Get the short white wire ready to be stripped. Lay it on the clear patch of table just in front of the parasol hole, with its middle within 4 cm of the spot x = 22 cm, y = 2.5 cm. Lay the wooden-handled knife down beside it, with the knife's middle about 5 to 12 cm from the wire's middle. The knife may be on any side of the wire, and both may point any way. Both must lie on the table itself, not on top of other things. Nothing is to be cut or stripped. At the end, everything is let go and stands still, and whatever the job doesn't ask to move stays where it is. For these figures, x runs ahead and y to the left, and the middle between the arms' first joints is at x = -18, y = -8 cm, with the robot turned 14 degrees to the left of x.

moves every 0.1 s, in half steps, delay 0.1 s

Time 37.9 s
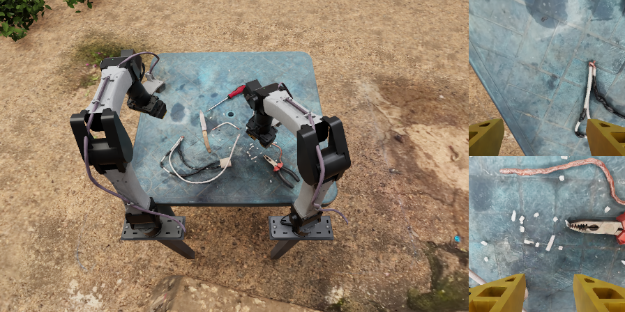C561 R519696372499600503571503429029 L423684395506599513593500463060

R495564474488534495489
R495564478488532495489
R497566476488530495495
R499562474488526495500
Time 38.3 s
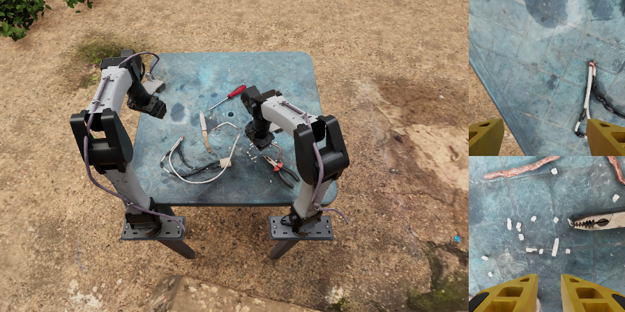C561 R518701371498600504558504418015 L423684395506599513593500463060

R501554476488520495500
R501552476488514495500
R501552478488512495500
R501554476488510495500
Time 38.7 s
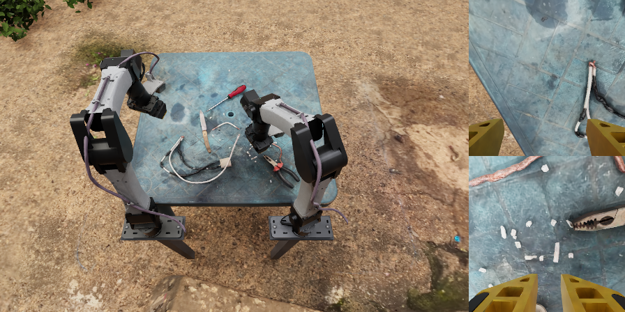C561 R517705371498600503550504413015 L423684395506599513593500463060

R501554476488508495500
R503548476488506493500
R503542476488504493500
R503536476490502495500
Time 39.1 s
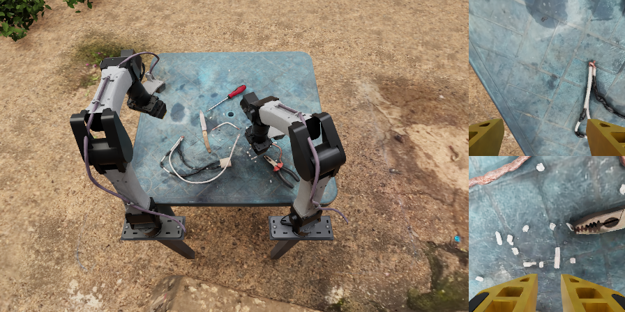C561 R517707371498600503547503412015 L423684395506599513593500463060

R503536478490502495500
R503534476490502495500
R503532478490502495500
R503526482492500494500
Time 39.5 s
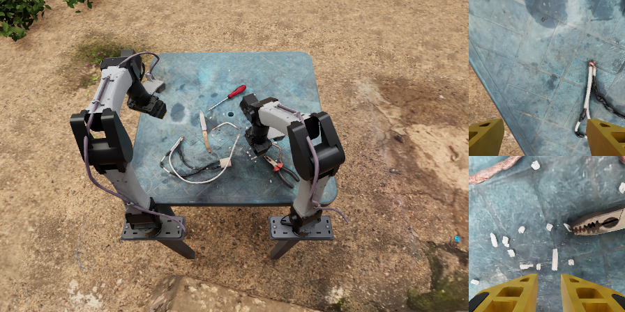C561 R517709370499600501546501411015 L423684395506599513593500463060

R501516490
R502508496
hold
hold
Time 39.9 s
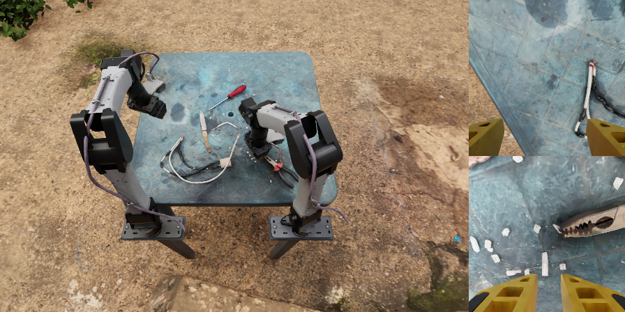C561 R517712368501600498546498411015 L423684395506599513593500463060

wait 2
R500512502
R498522504
R498522502
R500520498
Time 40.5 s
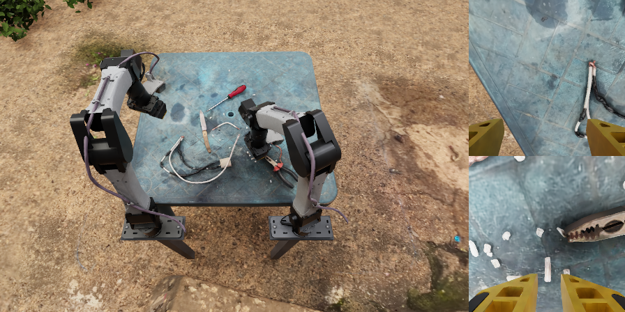C561 R517714369500600498546498411015 L423684395506599513593500463060

R502516500
R502516500
R502514500
R502514500
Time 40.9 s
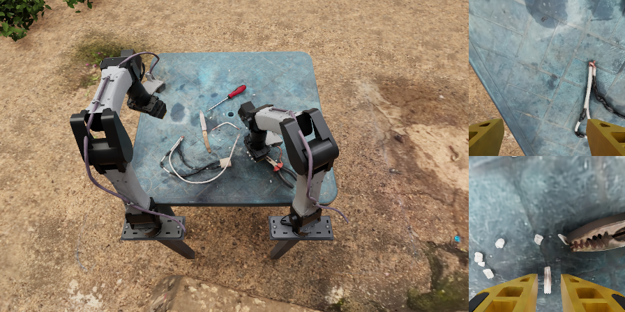C561 R517717369501600498546498411015 L423684395506599513593500463060

R504514500
R504510500
R504506500
R504504500
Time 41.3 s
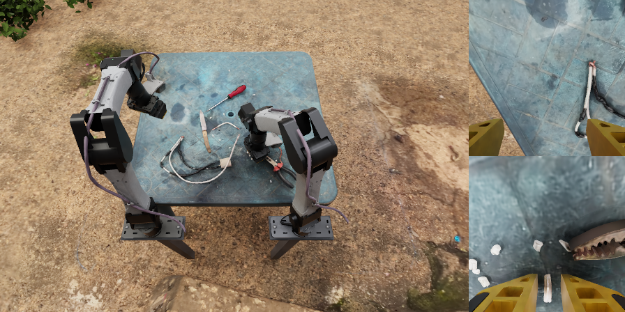C561 R517719369500600498546498411015 L423684395506599513593500463060

R504504500
R504504500
R504504500
R504504500
R504504500
R504504500
R504504500500500498484
R504504500500500498484
R504504496
R504504496
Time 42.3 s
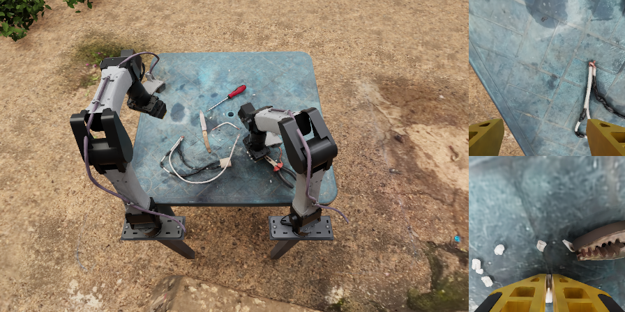C561 R517719369500600499546499411002 L423684395506599513593500463060

R504504496
R504490496
R504476496
R498464500500494500498
R489454511504488502498
R469454522508474504498
R455456526512462507498
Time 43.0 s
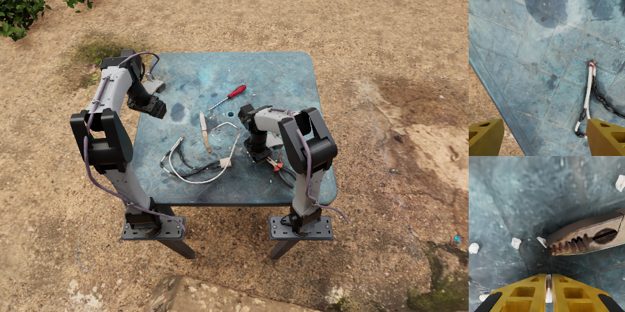C561 R518718366503600493548493413002 L423684395506599513593500463060

R449468525510452507498
R453478521508450506498
R465482520506462504498
R477494517504474502498
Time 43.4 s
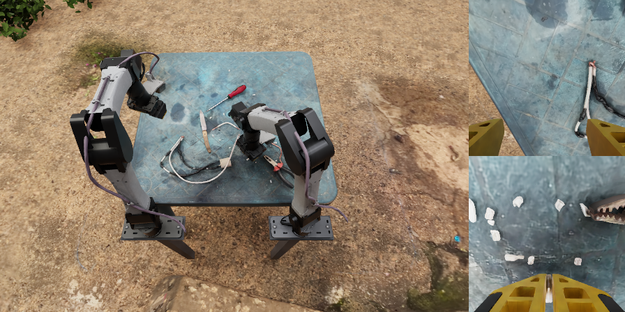C561 R511715367502600497565496424002 L423684395506599513593500463060

R485500517504484502498
R487502517506488504498
R487502519506492504498
R491506515504494502498
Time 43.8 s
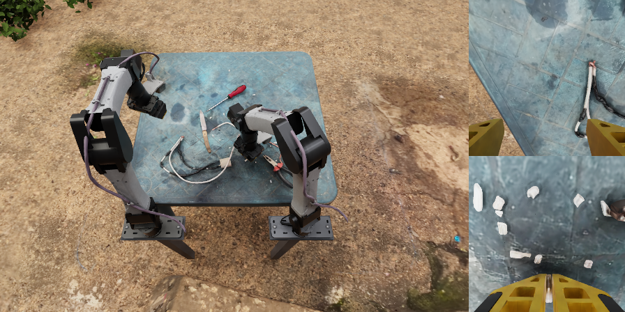C561 R510717367502600497570496429002 L423684395506599513593500463060

R494508508502494500498
R494508506502494502498
R496506506502494502498
R498506502
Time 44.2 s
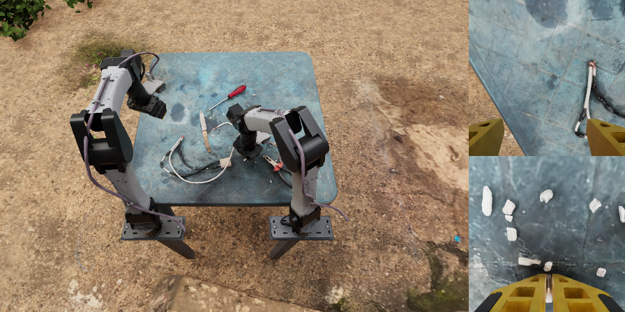C561 R509719368501600498571498429002 L423684395506599513593500463060

hold
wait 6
R500502500500496500514
R500502500500496500512
R500502500500496500508
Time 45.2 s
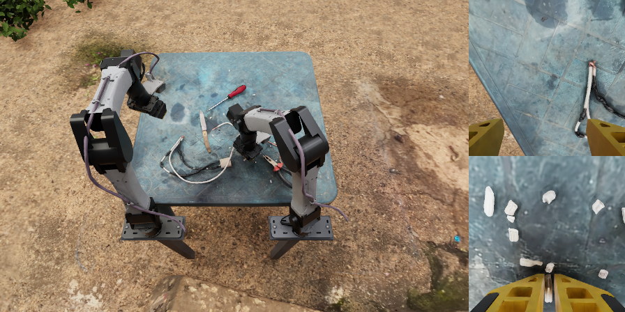C561 R509719369501600498571498430010 L423684395506599513593500463060

hold
R500482500
R500464500
R498438502
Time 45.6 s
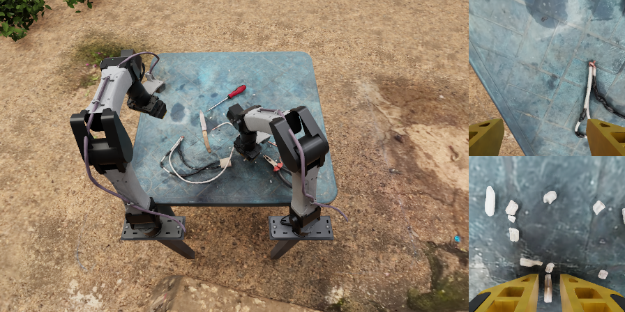C561 R509719368502600497572497431014 L423684395506599513593500463060

R491412513506500504500
R489392525514500507513
R493382524517500511513
R511388515517500509523
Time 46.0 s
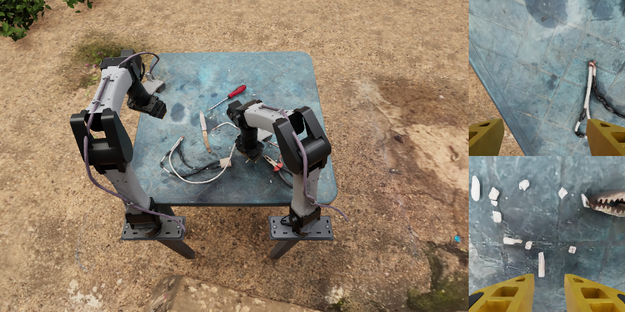C561 R511711365505600492572491431023 L423684395506599513593500463060

R524396509515500509517
R536402504514500507524
R544406504514502507517
R529426510514500507508
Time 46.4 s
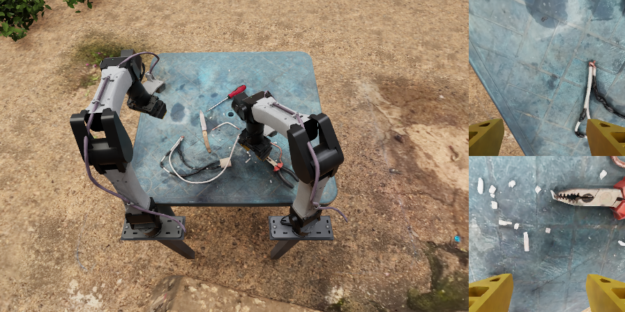C561 R516700363504600493573492432055 L423684395506599513593500463060

R513446515514500507500
R503460518512500507500
R501464516510502505500
R501464516510502505500
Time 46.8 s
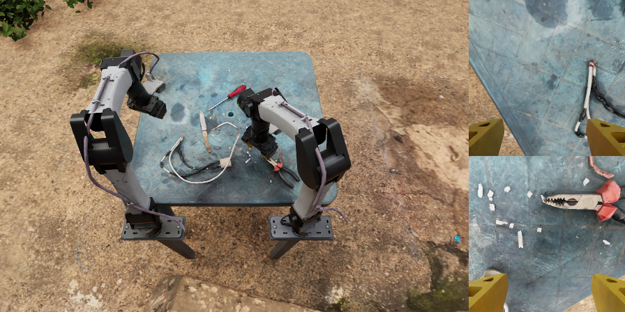C561 R518696362503600494573493432059 L423684395506599513593500463060

R501464514510502505500
R501470514510502505500
R500480508506502504500
R500492504
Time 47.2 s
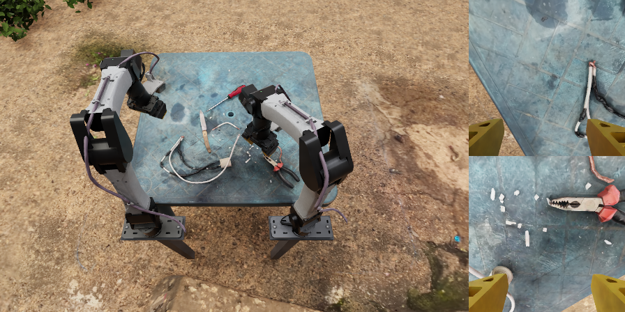C561 R518692364501600498573498431059 L423684395506599513593500463060

hold
hold
hold
R488518501500500500482
R476538501500500500482
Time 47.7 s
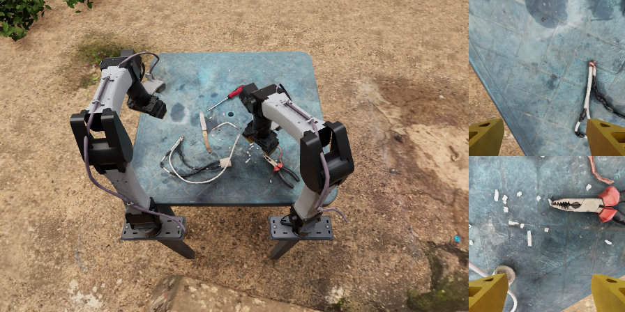C561 R518692364501600499573499431054 L423684395506599513593500463060

R464558500498502500470
R463580490492502496478
R469596480488504493487
R473596477488504493500
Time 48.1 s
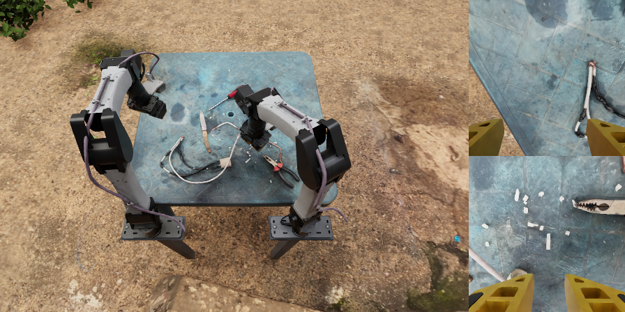C561 R514695368498600504573504432021 L423684395506599513593500463060

R483590477488506493500
R491584476488504493500
R499568474488504493500
R503560474490502493500
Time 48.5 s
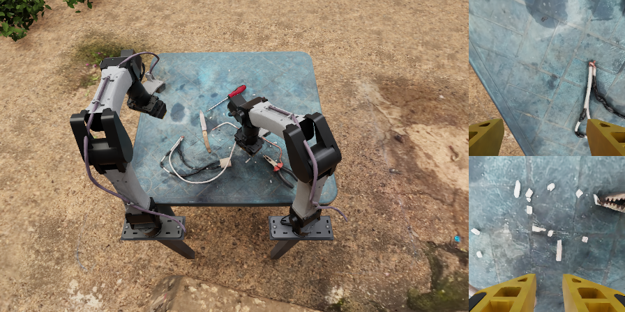C561 R509706368498600503572503431017 L423684395506599513593500463060

R503558476490502495500
R505560476490502495500
R506558472490502493500
R506552472490502493500
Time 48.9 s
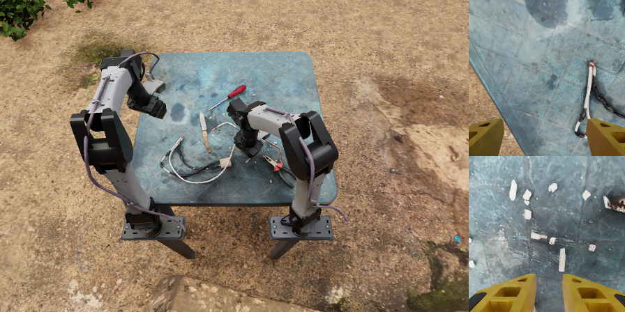C561 R509711368498600503572503430017 L423684395506599513593500463060

R507550474490502493500
R507546474490500493500
R509548474490500493500
R509548474490500495500
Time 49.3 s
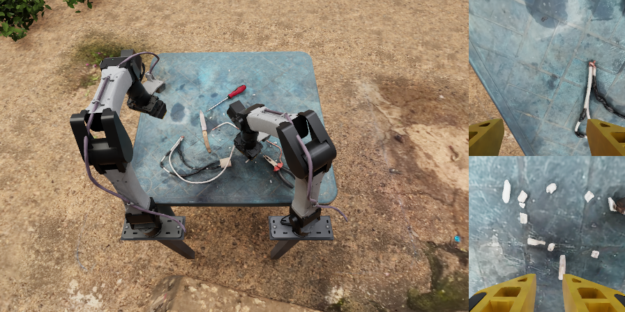C561 R508713368498600503571503430017 L423684395506599513593500463060

R509546474490500493500
R508540472490500493500
R509534474490500495500
R507534474490500495500
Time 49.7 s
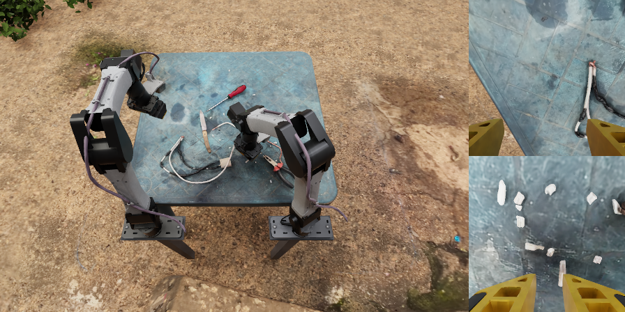C561 R509715368499600502571503430017 L423684395506599513593500463060

R507532474490500495500
R507532474490500495500
R505526478492500494500
R501514488
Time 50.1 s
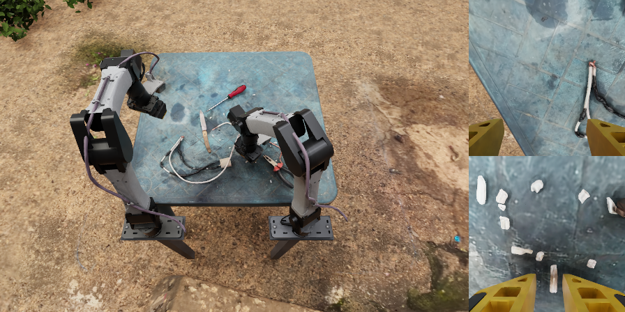C561 R509718366500600499572499430017 L423684395506599513593500463060

R500506496
hold
hold
R498502500500500500494
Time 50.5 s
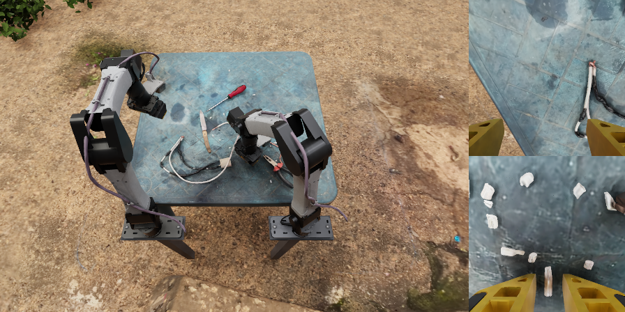C561 R509719365501600498571498430017 L423684395506599513593500463060

R494504504500500500494
R492504506500500500495
R491504511
R487504513
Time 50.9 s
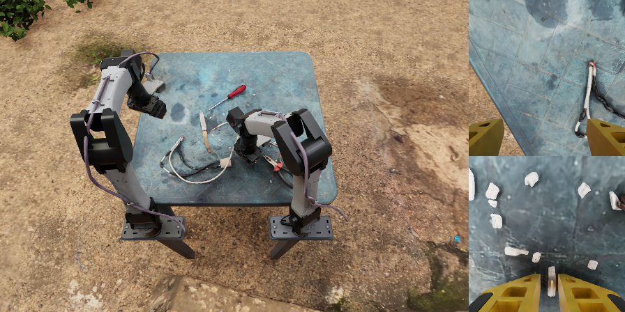C561 R509719366501600499571499430011 L423684395506599513593500463060

R485504515
R487496513
R491488511
R492466508
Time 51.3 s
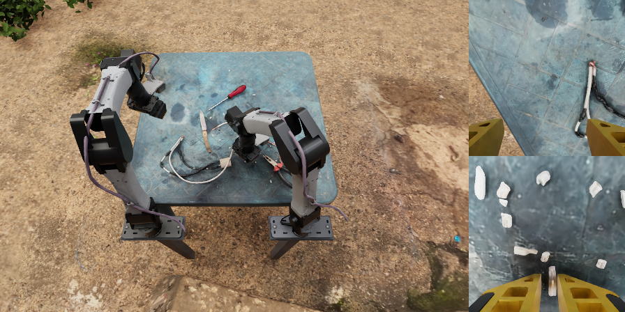C561 R508719367501600498571498430010 L423684395506599513593500463060

R491446511
R489424517
R485408523508500506500
R493398522512500507517
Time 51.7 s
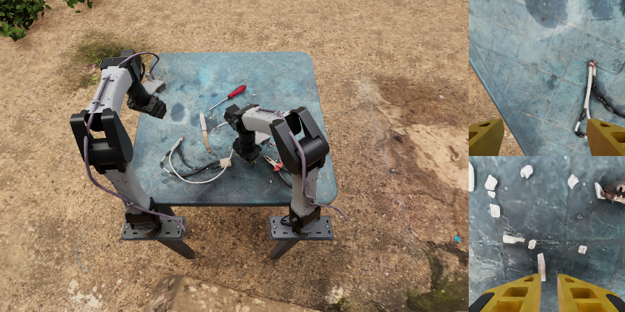C561 R509715364505600493571491430010 L423684395506599513593500463060

R499394522515500511517
R515400513515500509524
R524408507515498509517
R536414504513498509524
